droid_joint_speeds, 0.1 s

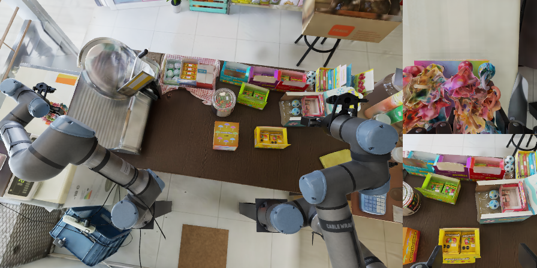R joints -73 -53 -113 -78 82 16, 366 -403 415, 48 0 -88, -2 -100 -1, 87. L joints -35 -123 -85 -62 90 64, 500 816 74, 0 1 -100, -16 -99 -1, 49. Camera 74 0 1195, 28 2 -96, 2 -100 -2

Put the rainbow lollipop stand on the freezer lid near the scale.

[0.00, 0.00, 0.00, 0.00, 0.00, 0.00, 0.00, 0.00, -0.02, -0.01, 0.03, 0.00, 0.00, 0.89]
